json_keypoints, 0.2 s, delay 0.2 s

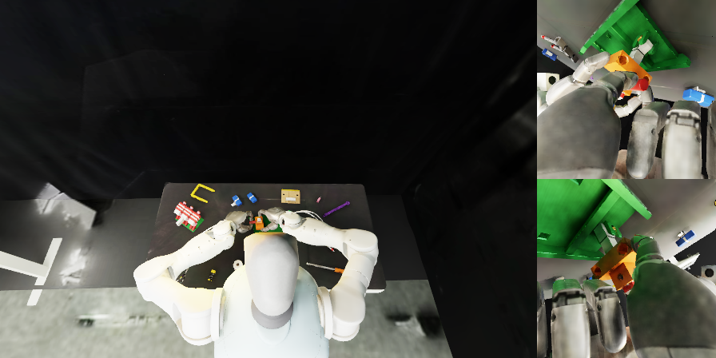R 461 26 72, -6 49 -87, -99 -12 0, 62, tips -44 -60 206, -42 -134 205, -18 -76 102, 2 -78 94, 20 -85 82. L 456 83 95, 8 -50 -86, 99 16 0, 11, tips -41 90 191, -42 109 193, -20 77 100, 0 79 94, 18 86 83. Camera -91 25 1366, 54 -2 -84, -2 -100 1
{"right": {"points": [468.3, -32.9, 176.9, 501.8, 30.6, 72.4, 420.4, 20.9, 72.5], "thumb": [-44.5, -59.6, 205.8], "index": [-41.9, -133.7, 205.2], "middle": [-17.6, -75.6, 101.6], "ring": [2.4, -77.5, 93.7], "little": [20.0, -85.0, 82.0]}, "left": {"points": [446.4, 143.4, 198.3, 471.6, 85.9, 94.8, 440.7, 80.9, 94.8], "thumb": [-41.4, 89.9, 191.1], "index": [-42.0, 109.2, 192.6], "middle": [-20.5, 77.4, 100.1], "ring": [-0.5, 79.2, 93.9], "little": [17.8, 85.9, 82.6]}}

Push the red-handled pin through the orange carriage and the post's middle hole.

{"right": {"points": [468.3, -32.9, 177.0, 479.9, 28.0, 72.6, 442.2, 23.5, 72.7], "index": [-41.8, -133.5, 205.2]}, "left": {"points": [446.4, 138.7, 198.4, 466.0, 80.4, 94.8, 446.3, 77.2, 94.8], "thumb": [-41.4, 89.8, 191.2]}}
